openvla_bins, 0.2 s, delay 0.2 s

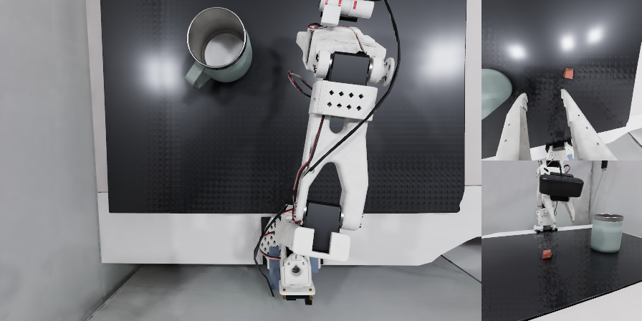R 111 -158 413, 14 -49 86, 99 15 -7, 39. Camera 531, -10 6 -99

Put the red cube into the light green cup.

132 127 133 124 125 136 96
